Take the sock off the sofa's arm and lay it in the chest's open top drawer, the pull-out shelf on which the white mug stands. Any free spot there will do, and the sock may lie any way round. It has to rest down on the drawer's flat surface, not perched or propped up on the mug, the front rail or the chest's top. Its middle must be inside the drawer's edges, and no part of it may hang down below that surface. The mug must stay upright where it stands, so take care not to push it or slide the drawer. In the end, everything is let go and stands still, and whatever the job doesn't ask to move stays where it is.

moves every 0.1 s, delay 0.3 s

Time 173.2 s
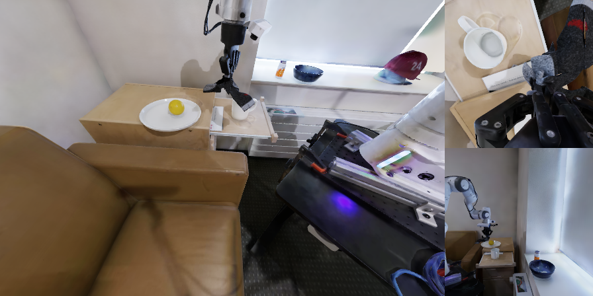C545 R509553391499600501459500409011e599423344

R514498530499496498490
R514499532498496499490
R514500533498495499490
R515500538498494499490
R512500531498496499490
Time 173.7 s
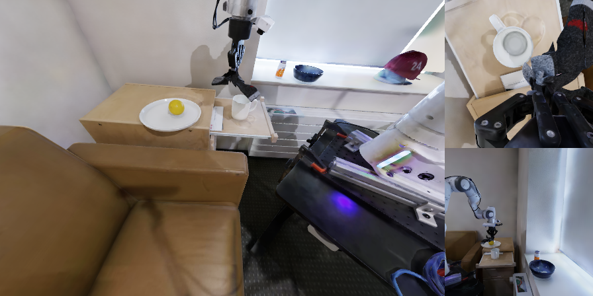C545 R515552404499600502463501407011e600424348

R512500532498496499490
R512500534498495499490
R514499538498494499490
R511499531498496499490
R511500532498496499490
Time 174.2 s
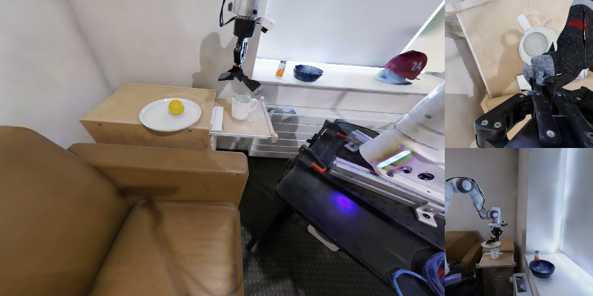C545 R520552418499600502468501405011e601426353

R511501534498495499490
R513502539498494499490
R510502531498496499490
R510508532498497499490
R510514532
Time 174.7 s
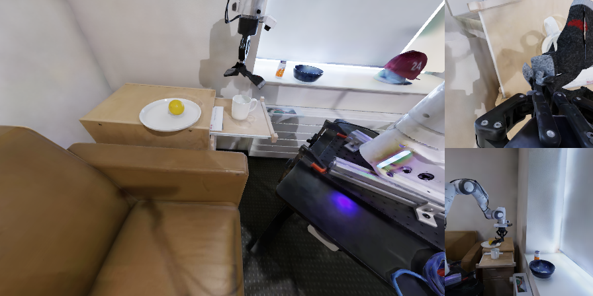C545 R525552432499600502473501404011e601429358

R511518536
R509516528
R507524524
R505531519
R504538519
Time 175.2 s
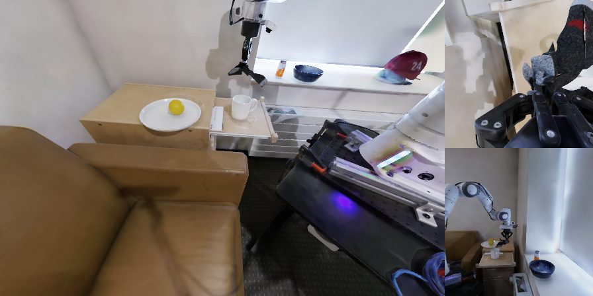C545 R530557445499600501474501403011e600434365

R502531516
R500535513
R499538510
R499543507
R499535506
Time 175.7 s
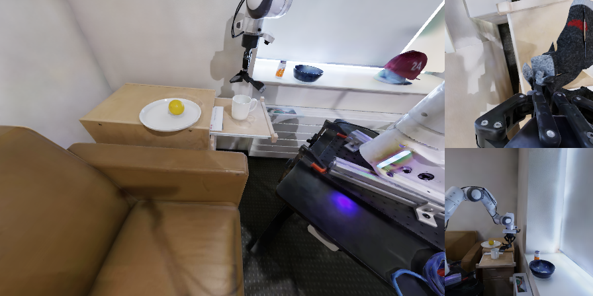C545 R533569450500600499474499403011e598442372

R499535506
R499532506502498499490
R499530506502498499490
R499523505502498499490
R499520505503498498490
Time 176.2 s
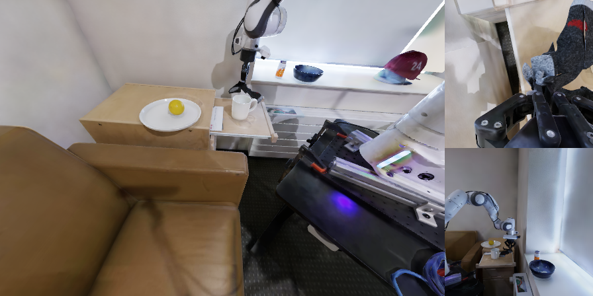C545 R532583451499600498474498404011e595449377

R499516505503497498490
R499514505503497498490
R499513504502498498490
R500511504502498498490
R500510504502498498490
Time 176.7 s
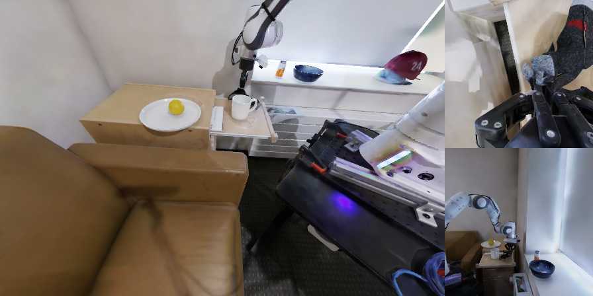C545 R532591451498600498474498403011e594454380

R500510504503498498490
R499510504503498498490
R499509504503498498490
R499506504502498498490
R500503504502498498490
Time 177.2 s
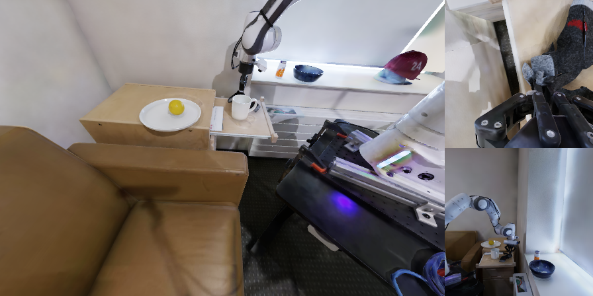C545 R532595451498600498474498404011e593457381

R500501504502498498490
R501500503502498498490
R501500503502498498490
R501500503502498498490
R501500502
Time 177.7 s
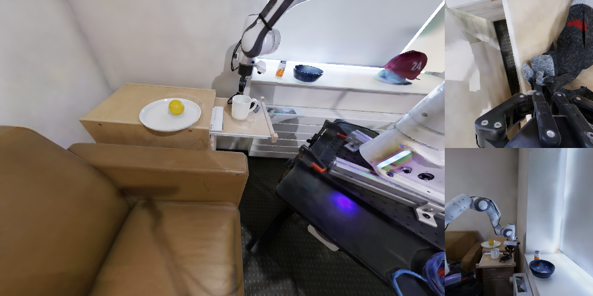C545 R532596451498600498474498403011e592458382

hold
hold
R500500500501501500540
R500500500501501500540
R500500500500501500540
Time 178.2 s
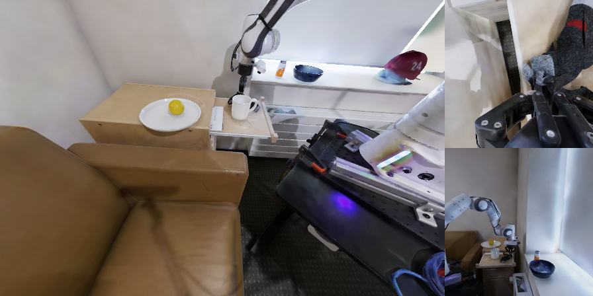C545 R532596452500600500476500403011e592458381

R500500499500501500540
R500500499500501500540
R500500499500500500540
R500500499500500500537
R500500499500500500528
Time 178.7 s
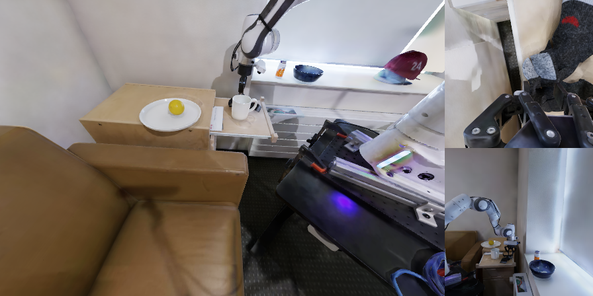C545 R532596452500600500476500403051e591458381

R500500499500500500518
R500500500500500500508
hold
hold
hold
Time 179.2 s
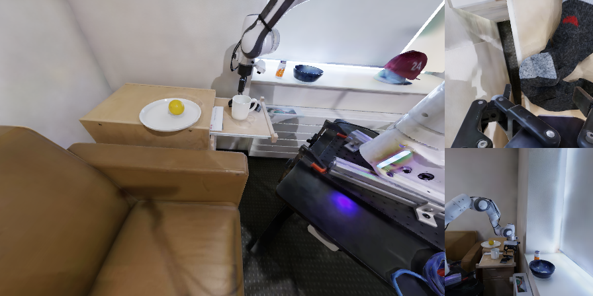C545 R532596452500600500475500403088e591458381

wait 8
R500490500
R500480500
R500460499
R501442499
R503429495
R505423490
R506431486
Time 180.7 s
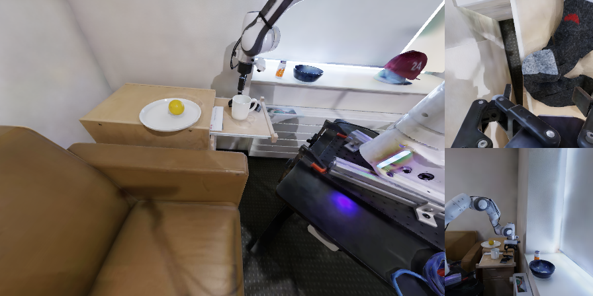C545 R531591454500600502475502403088e592455379

R507441484496500500500
R507462483496500501500
R506479484496500501500
R505491484495500501500
R504496485495501501500
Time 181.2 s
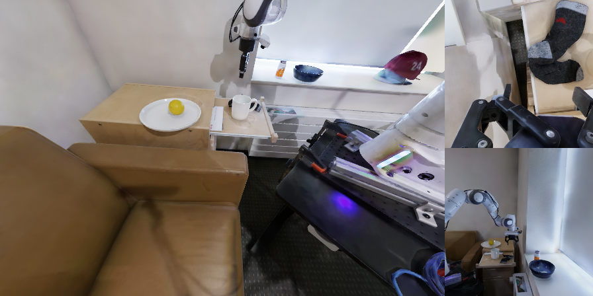C545 R531568456501600504476504403088e596445374

R504496486495501502500
R503495487496501502500
R503495490497500502500
R502494492
R501495495
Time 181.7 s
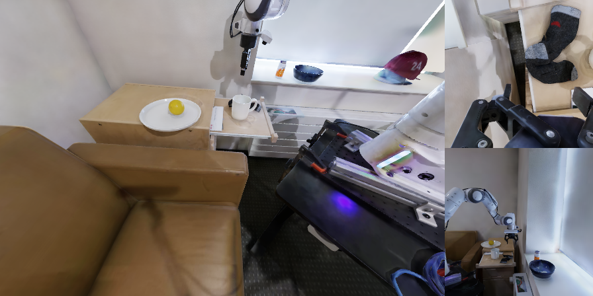C545 R532567454501600502475502403088e597442372

R500497498
R500500500
hold
R500502501
R499502502
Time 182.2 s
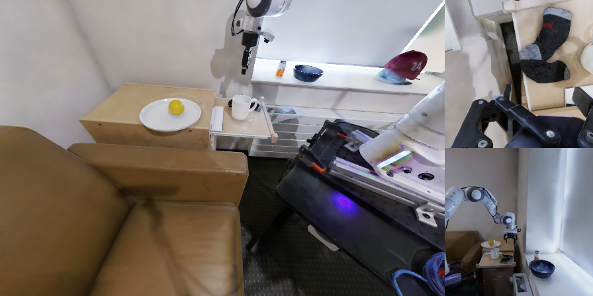C545 R532565452500600500475500403088e598440372

R499502502
R499501502
R499501502
R499501502
R499501502
R499501502
R499501502
R499501502
R499501502
R499501502
R499501502
R498501502
R499501502
R499502502
R499502501
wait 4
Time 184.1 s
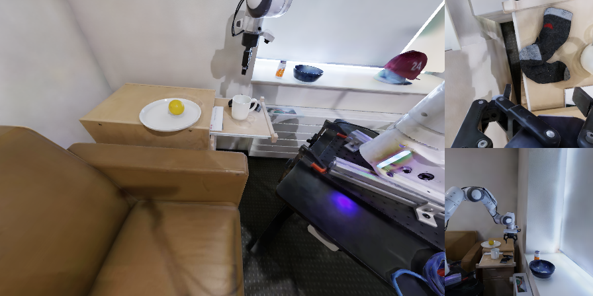C545 R532566452499600500476500403088e598440372

hold
hold
hold
hold
hold
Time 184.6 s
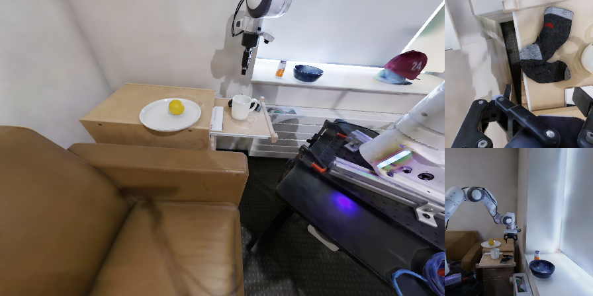C545 R532566452499600500476500403088e598441372

done
